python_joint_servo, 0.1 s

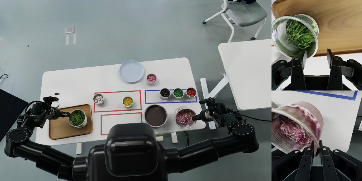R joints 88 -76 -45 84 -80 32 24, 263 -438 116, 16 23 -96, 18 -96 -20, 13. L joints -84 64 32 -73 74 -43 -23, 344 409 130, 18 -21 -96, 17 97 -18, 45. Camera -36 -47 1313, 40 -1 -91, -7 -100 -2
right.servo_j([1.540, -1.327, -0.778, 1.467, -1.389, 0.561, 0.419])
right.gripper.move(0.013)
left.servo_j([-1.468, 1.109, 0.557, -1.269, 1.294, -0.746, -0.398])
left.gripper.move(0.045)

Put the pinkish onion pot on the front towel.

right.servo_j([1.544, -1.330, -0.774, 1.469, -1.383, 0.564, 0.417])
right.gripper.move(0.000)
left.gripper.move(0.046)
